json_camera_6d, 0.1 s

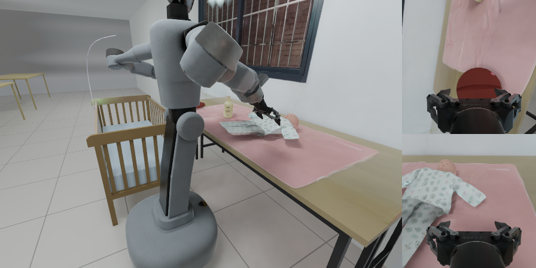R 340 -59 904, 59 52 62, 51 35 -78, 101. L -164 -362 1646, 65 39 65, -41 90 -12, 101. Camera 451, 0 -93 -38
{"right": {"position": [0.340, -0.059, 0.904], "rotation": [0.622, -0.781, 0.054, 0.510, 0.352, -0.785], "gripper": 0.101}, "left": {"position": [-0.164, -0.362, 1.646], "rotation": [0.633, 0.187, -0.751, -0.414, 0.902, -0.124], "gripper": 0.101}}

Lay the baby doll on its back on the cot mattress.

{"right": {"position": [0.347, -0.052, 0.884], "rotation": [0.614, -0.787, 0.065, 0.519, 0.340, -0.784], "gripper": 0.102}, "left": {"position": [-0.164, -0.362, 1.646], "rotation": [0.633, 0.187, -0.751, -0.414, 0.902, -0.124], "gripper": 0.102}}
